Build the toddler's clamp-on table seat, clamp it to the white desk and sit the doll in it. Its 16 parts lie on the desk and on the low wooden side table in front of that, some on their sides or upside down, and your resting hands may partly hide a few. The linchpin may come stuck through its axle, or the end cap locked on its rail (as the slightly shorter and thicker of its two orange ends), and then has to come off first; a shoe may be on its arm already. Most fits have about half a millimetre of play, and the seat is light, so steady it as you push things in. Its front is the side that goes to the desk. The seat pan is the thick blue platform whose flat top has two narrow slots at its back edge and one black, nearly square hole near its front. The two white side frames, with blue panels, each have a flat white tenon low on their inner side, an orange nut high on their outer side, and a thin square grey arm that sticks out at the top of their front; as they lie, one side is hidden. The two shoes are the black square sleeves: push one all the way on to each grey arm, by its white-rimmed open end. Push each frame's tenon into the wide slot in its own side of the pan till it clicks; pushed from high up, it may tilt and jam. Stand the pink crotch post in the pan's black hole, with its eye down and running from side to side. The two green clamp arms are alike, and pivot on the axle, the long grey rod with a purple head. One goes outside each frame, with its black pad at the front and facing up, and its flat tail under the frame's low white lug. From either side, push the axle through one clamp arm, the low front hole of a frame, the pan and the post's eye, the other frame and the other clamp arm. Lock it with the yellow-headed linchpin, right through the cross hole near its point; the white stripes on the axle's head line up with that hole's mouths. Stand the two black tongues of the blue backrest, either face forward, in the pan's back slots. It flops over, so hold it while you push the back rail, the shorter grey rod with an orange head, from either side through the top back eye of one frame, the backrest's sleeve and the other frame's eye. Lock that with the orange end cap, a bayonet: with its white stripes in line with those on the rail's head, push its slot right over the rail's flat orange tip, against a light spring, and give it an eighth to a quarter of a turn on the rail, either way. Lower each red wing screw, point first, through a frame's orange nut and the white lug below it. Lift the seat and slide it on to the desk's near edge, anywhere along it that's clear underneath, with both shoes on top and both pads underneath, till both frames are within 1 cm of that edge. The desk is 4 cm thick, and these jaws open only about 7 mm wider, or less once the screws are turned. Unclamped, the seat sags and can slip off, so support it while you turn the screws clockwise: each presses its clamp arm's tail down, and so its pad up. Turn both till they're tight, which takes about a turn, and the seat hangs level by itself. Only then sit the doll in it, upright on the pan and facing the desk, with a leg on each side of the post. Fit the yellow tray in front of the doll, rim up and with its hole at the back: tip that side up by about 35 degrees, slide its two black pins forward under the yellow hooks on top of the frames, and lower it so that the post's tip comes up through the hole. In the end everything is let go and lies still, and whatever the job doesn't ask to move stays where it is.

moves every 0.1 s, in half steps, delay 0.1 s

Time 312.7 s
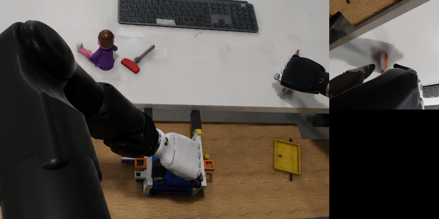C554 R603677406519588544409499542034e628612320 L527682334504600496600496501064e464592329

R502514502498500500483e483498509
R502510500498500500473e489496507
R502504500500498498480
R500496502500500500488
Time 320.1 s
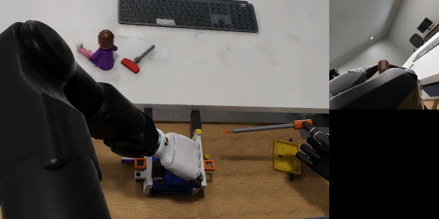C554 R590655358436461567521574564016e650640265 L527682334504600496600496501064e464592329

R506568472465504513490
R504570470465504513490
R500570466463504513490
R499570462463504513490
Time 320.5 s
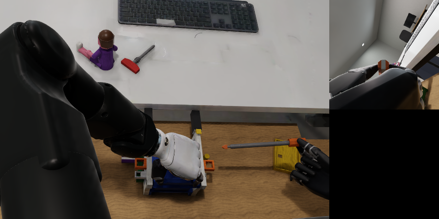C554 R591667353442472576514589543016e650641263 L527682334504600496600496501064e464592329

R497566460465502513490
R495562460467502512490
R495554464471502508490
R494544469475502506490e508492503
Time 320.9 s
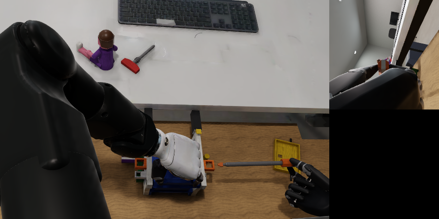C554 R590678347445485582505598521016e650642260 L527682334504600496600496501064e464592329

R497526480486500503490e511488509
R501520484490500501490
R503516490490502503490
R499518488490500503490
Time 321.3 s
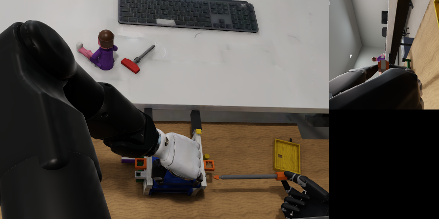C554 R589684342446492584501600510016e650641260 L527682334504600496600496501064e464592329

R499518486490500503490
R499518486490500501490
R499516486492500501490e507490509
R497516486492500501490e509490509
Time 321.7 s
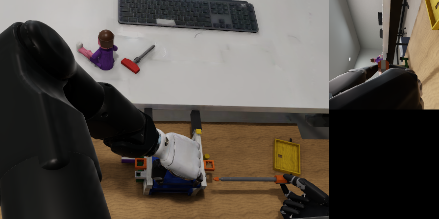C554 R589687340447496584499600504016e651641260 L527682334504600496600496501064e464592329

R501514490492500501490
R502506498
R502504498
hold
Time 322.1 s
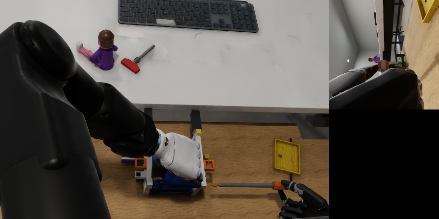C554 R588689338447499585498600500016e651640261 L527682334504600496600496501064e464592329

hold
R494500500
R490500501500502498490
R486498503
R480496501502502498490
R482496501
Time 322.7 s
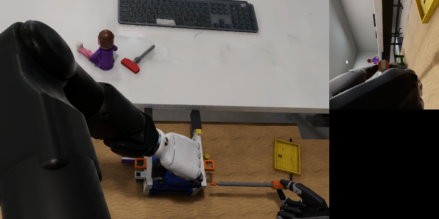C554 R588689339448500586499600499016e651641261 L527682334504600496600496501064e464592329

R488498499
R496500500
hold
hold
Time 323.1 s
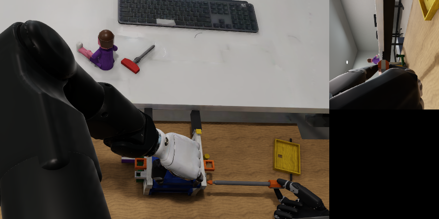C554 R586689339449500586499600500016e650642261 L527682334504600496600496501064e464592329

R496502500
R494500498500498500490
R492500497
R492500499
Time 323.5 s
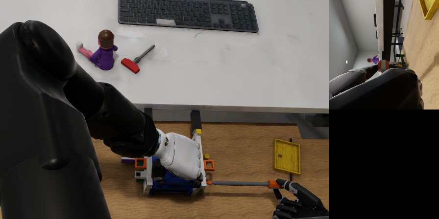C554 R585689339448500586499600500016e649642261 L527682334504600496600496501064e464592329

R492500499
R492498499
R494500500
R492500499
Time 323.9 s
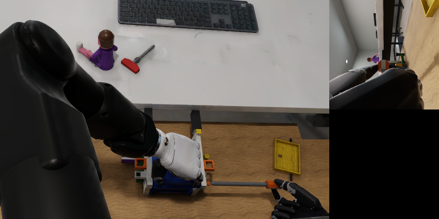C554 R584689339448500585499600500016e649642262 L527682334504600496600496501064e464592329

R492500499
R492498499
R486498501
R480500501
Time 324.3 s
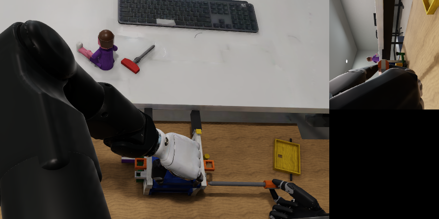C554 R583689339448500585499600500016e648643262 L527682334504600496600496501064e464592329

R484498499
R486500499
R486500499
R484500499
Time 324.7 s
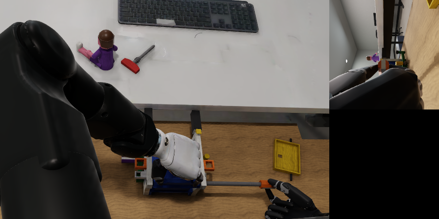C554 R580689339448500585499600500016e647644262 L527682334504600496600496501064e464592329

R484500499
R482500499
R478500498
R482500497
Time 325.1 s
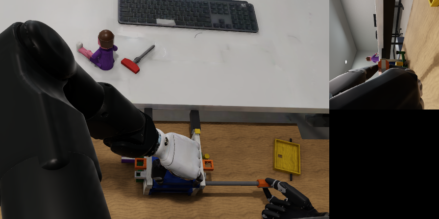C554 R579689339449500586500600500016e645646263 L527682334504600496600496501064e464592329

R488498497
R496498498
R496498498
R496498498
R496498498
R496498498
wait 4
L500500502502502498514
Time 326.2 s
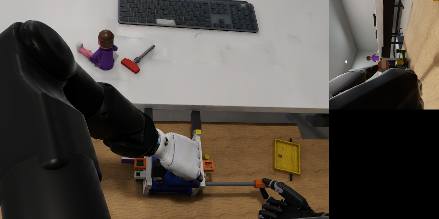C554 R577689339449500586500600500016e645646263 L527682334504600496600497501064e464592329

L502498502
L500498500500500500496
L500498500500500500493
hold
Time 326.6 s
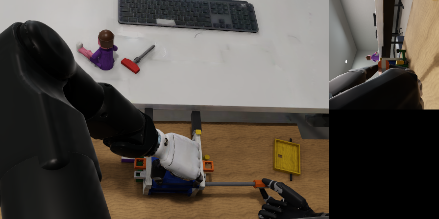C554 R577689339449500586500600500016e645646263 L527682334503600497600497500065e464592329

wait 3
R496500496500504500490
R491500489500508502490
R489498491
R490500495
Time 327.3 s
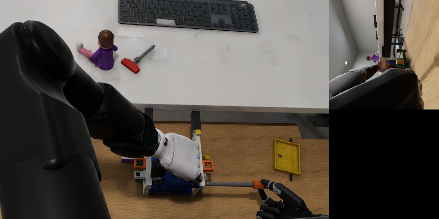C554 R576689338451500587500600500016e644647262 L527682334503600497600497500065e464592329

R494498500
R492498499
R492498499
R492498501
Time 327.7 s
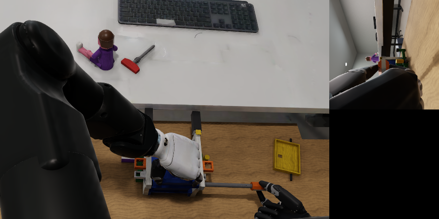C554 R575689337452500587499600499016e643648261 L527682334503600497600497500065e464592329

R492498501
R492498501
R482498501
R472498502e474520496
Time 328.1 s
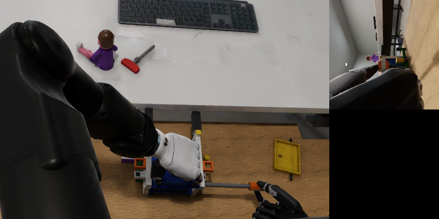C554 R573689337452500587499600499016e641649261 L527682334503600497600497500065e464592329

R466498502e468524496
R466498500
R470498500
R470498502
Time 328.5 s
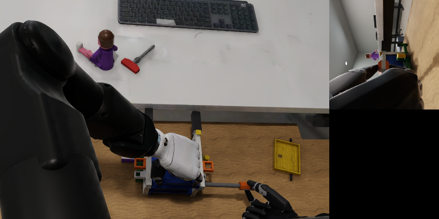C554 R567689337451500587499600500016e636653261 L527682334503600497600497500065e464592329

R470498502
R468498502e466522496
R468498502e462522493
R468500502
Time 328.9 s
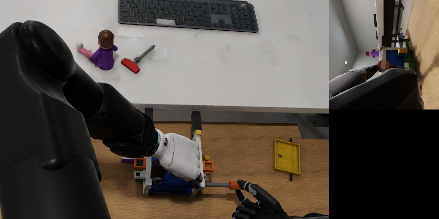C554 R561689337451500587499600500016e632656262 L527682334503600497600497500065e464592329

R470502502
R472502502
R470502500
R468500502
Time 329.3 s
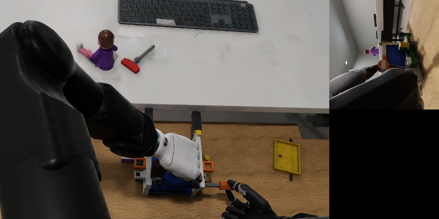C554 R556689336451499587499600500016e626659261 L527682334503600497600497500064e464592329

R478500502e472512496
R480500503e472512494
R482502501
R482502501
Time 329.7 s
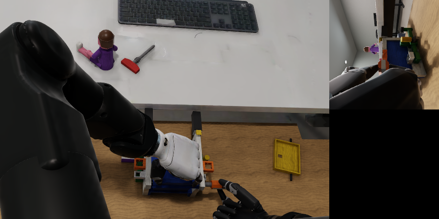C554 R551689337450500587499600500016e621661261 L527682334503600497600497500064e464592329

R490502501
R492502501
R490502501
R484502499
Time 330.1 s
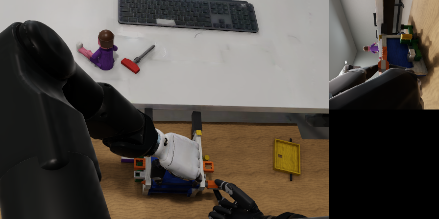C554 R549689336451500587499600500016e619662261 L527682334503600497600497500064e464592329

R482502501
R488502501e480506495
R494502502e486506493
hold
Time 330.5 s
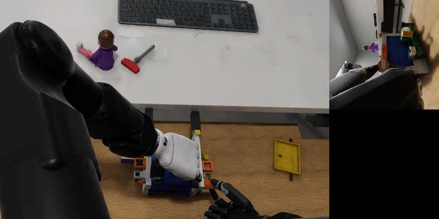C554 R547689337451500587499600500016e617663261 L527682334503600497600497501064e464592329

hold
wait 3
L500500500500500500508
L500500500500500500508
hold
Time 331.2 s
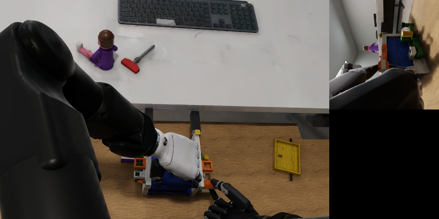C554 R547689337451500587499600500016e616663260 L526682334503600497600497501064e464592329

hold
hold
L500500500500500500513
L502500502500500500513
L500488502500500500507
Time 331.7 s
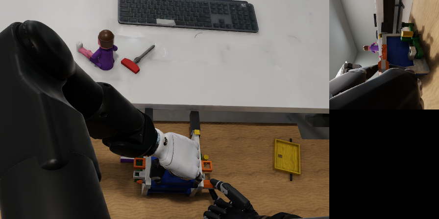C554 R546689337451499587499600500016e616663260 L527682334503600497600497501071e464591329

L496476502
L496452502
L494436506
L493456510
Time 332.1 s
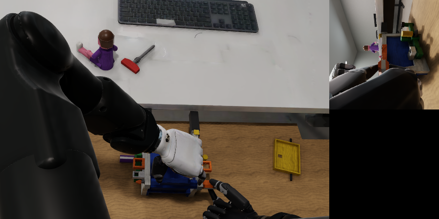C554 R546689337451499587499600500016e616663260 L527676333504600496600496500074e463588329

L493482510
L494498502
L494502498
L494502500
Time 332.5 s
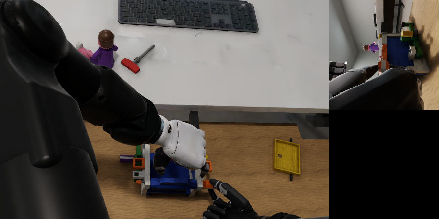C554 R546689337451499587499600500016e616663261 L527671335505600498600495500074e462583329

L496500502
hold
hold
hold
R502500500500498500514 L479494507498484496465
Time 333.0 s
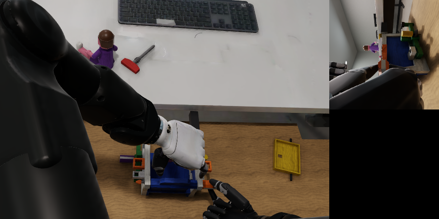C554 R546689337451499587499600500016e616663261 L527672334504600497600496500074e461583328

R502500500500498500514 L459488513497470492465
R502500498500500500508 L444486520497462490486
R504500498 L445488518497462490500
R504500498514500499500 L447490518497462490500
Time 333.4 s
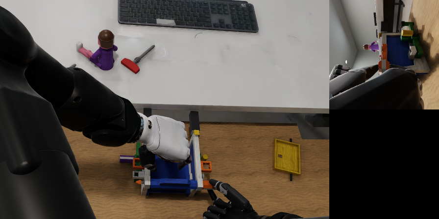C554 R546689336450499587498600500019e616663260 L518670337508600496598493520043e453583324

R502500498530500500500 L449492518497462490500
R504506494534502500500 L448496520499462490500
R507510492532502498500 L448500520499464490500e441522454
R505510492532502498500e485506461 L447504518499464490500e443526452
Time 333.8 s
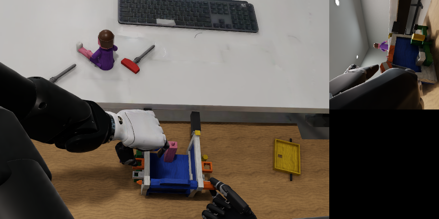C554 R546687337450480584498598522019e616663256 L508668340516599496589487544043e442584317

R503510492532500500500e479508464 L443508518497460490500
R504510494530502502500 L443512516497462490500
R506510496532504500500 L447510518499462490500
R506510496532504498500 L444514520499462492500
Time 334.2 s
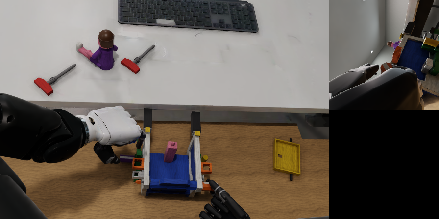C554 R545686336450458576496589546019e613664251 L498670343523597499574483565043e433588309

R504512496532502498500 L444516520499464492500
R502510498532502498500e457510489 L445518518499462492500
R502508500532502498500e448510492 L445520518499462492500e473532460
R502506502516504501496 L445522518497464490500e475534460
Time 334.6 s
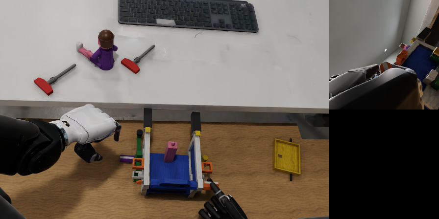C554 R546686336450440562497573568019e608665250 L487673347529596503553481582043e427592303

R500510502 L443524516497462492500
R504502502502502500481 L443526516497462492500
R506500502502502498482e481502485 L447526516499464492500
R506500502500502498489e479502482 L445526518499464492500
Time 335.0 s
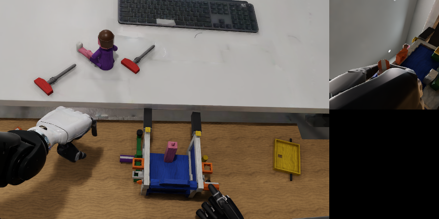C554 R545687336450437560496570571016e604666250 L477677351534594509529481594043e424597297

R508504503498504502489 L445528518499464492500
R506504500500502500489 L445528518498464494500
L447530516496464494500
R502500502484500499490 L449530516497464492500
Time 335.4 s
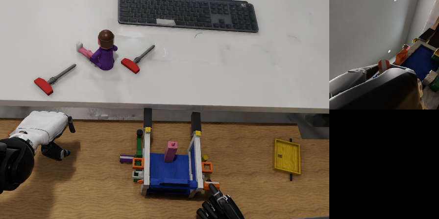C554 R545687336451437560497570571016e602666248 L466682354537592515503483598043e423602293

R504502502470500498490 L449530518498464494500
R506504500464500497490e506496470 L451530516498464494500
R506500500464500497490e504498476 L451528516498464494500
R506500500464502499490 L449528518498464494500e510518507
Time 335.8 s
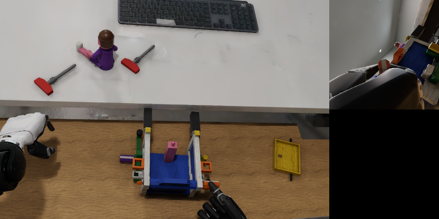C554 R545687337450451572497583555016e603666245 L456687358538590523476486596043e423607291

R504498498466500500490 L449528518496464494500e511516511
R504498500466500500490 L452524521498468494500
R502496502468500498490 L454522525501466492500
R500496502468500498490e522498532 L452524521499464492500
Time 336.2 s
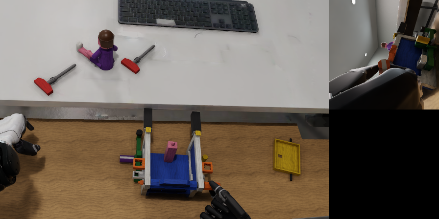C554 R546688336451472583497595531016e604666245 L445692361536588530451491587043e425611292

R500496504466498498490e527498542 L453524519497466492500e517516515
R500496504482496495490 L473514512498480496500e513502519
R502494506488498497490 L477508514500484500500
R500498502480500499490e514498531 L474504522502480496500
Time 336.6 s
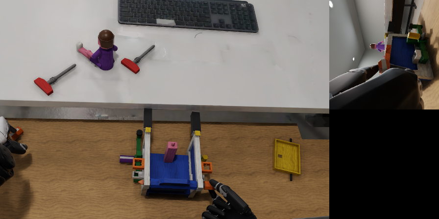C554 R546688336451489587498599511016e607666250 L436697363534588534434496575043e427614293

R502498504480500499490e517496537 L470508520500480496500
R500496506492496497490 L483506511500488498500
R500496504 L490508505500490498500e511496519
R500500502 L488508505498488498500e513494521
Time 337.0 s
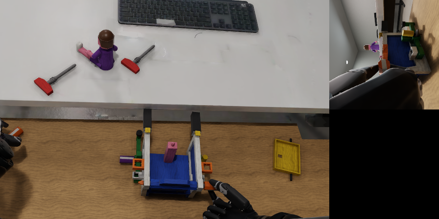C554 R546689336451499587498600500016e609665254 L431698366533586539425498567043e428615295

L485502511500492502500
Re513496511 L489496517502492500500
Re515496513 L489502509500492500500
L489504507500492500500
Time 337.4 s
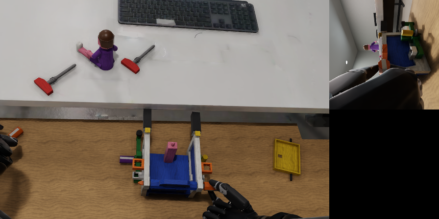C554 R546689336450499587498600500016e610665255 L428699367531586540421499561043e430615297

L489506507498490498500e513496519
L494504504498494498500e511492521
L501498508
Re511496509 L503494508
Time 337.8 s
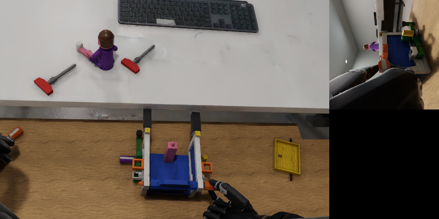C554 R546688336450499587498600500016e610665256 L426700367530586541418501557043e431615299

Re509498509 L504498504
L504500504
L502498504
hold
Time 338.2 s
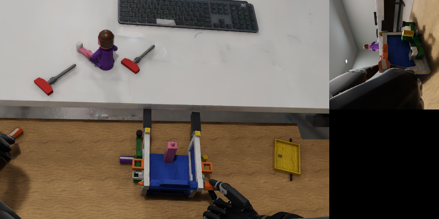C554 R546688336450499587498600500016e611665257 L427700368530586541418501557043e431614300

hold
hold
hold
L506516506
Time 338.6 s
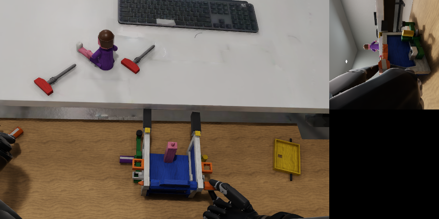C554 R546689336450499587498600500016e612664257 L427699368530586541418501557043e432615300

L509528513500502502500
L517532513
L516528505
L510522505500504498500
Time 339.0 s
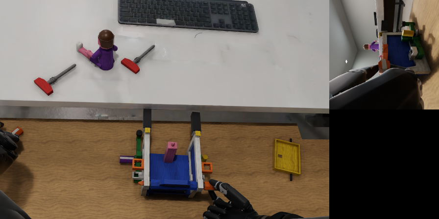C554 R546689336450499587498600500016e612664257 L428703371529586542418500558043e435618302

L508520505
L506518502
L508518503
L508516505e519512511
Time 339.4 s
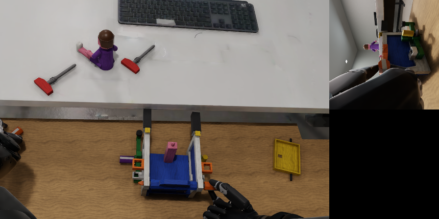C554 R546689336450499587498600500016e612664257 L429706372530586542419500558043e438621303

L508514505500500500480e517508511
L508510505498502502480
L508502507500502500472
L504500502500500500479
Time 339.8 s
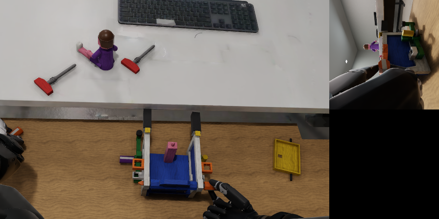C554 R546689336450499587498600500016e612664257 L430709372530586541419500559021e441623304

L500500500500500500487
L500500500500500500487
L500500500500500500487
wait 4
L498482500
L496464500
L492450503
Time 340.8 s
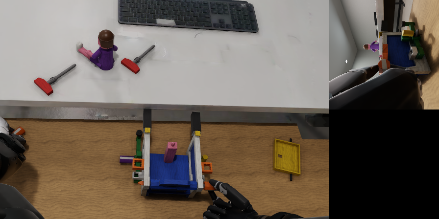C554 R546689336450499587498600500016e612664257 L432707372531586540420502559018e440622304

L488446503
L490466503
L492486503
L494498500
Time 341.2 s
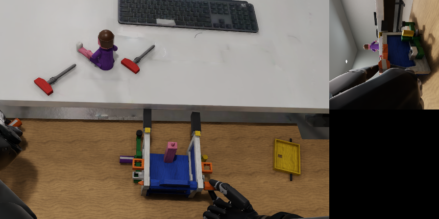C554 R546689336450499587498600500016e612664257 L431700373531586541419501559018e436615304

L496500498
L496500496
L496500498
L496500500
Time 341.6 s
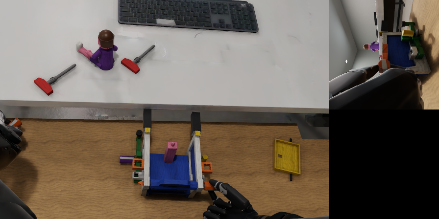C554 R546689336450499587498600500016e612664257 L431700373531586541419501559018e436615304

L496500500
hold
R502500498500500500525 L523496484508510505490
R502500498500500500525 L550490470516518507490
R502500498498500500514 L550494472512518503490
R502502498498500500505 L551498466512518503490
